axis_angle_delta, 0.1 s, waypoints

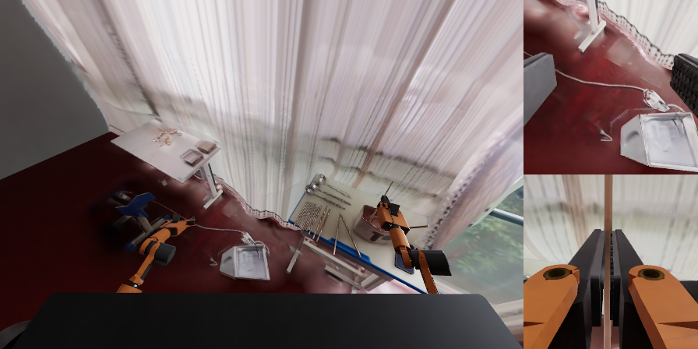R 554 -549 232, 90 -35 -25, -37 -93 -2, 3. L 553 401 71, 75 2 -67, 2 -100 0, 72. Base. Camera 56 1 883, 71 1 -70, 0 -100 -1

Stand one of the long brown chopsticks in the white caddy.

right position: -0.2 0.2 -3.1; rotation: -0.31 0.95 -0.04 0.1; gripper: 0.0
left position: 0.0 -0.1 0.0; rotation: 0.93 0.18 -0.33 0.1
base: 0.0 0.0 0.0
